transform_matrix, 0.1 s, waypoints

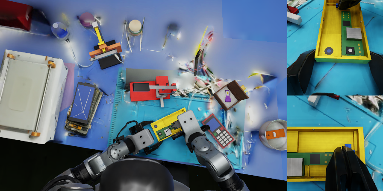R 196 -126 20, 55 27 -79, 46 -89 1, 0. L 153 -38 11, 40 -77 -50, -88 -47 1, 68. Camera 159 8 873, 14 0 -99, 4 -100 1
right matrix: 0.701 0.457 0.547 0.196 0.366 -0.889 0.274 -0.126 0.612 0.008 -0.791 0.020; gripper: 0.000
left matrix: 0.246 -0.882 0.402 0.153 -0.435 -0.471 -0.767 -0.038 0.866 0.013 -0.499 0.011; gripper: 0.068

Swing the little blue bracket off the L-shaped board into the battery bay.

right matrix: 0.704 0.458 0.543 0.196 0.360 -0.889 0.284 -0.125 0.612 -0.005 -0.791 0.027
left matrix: 0.247 -0.880 0.406 0.153 -0.441 -0.475 -0.762 -0.039 0.863 0.010 -0.505 0.010; gripper: 0.052
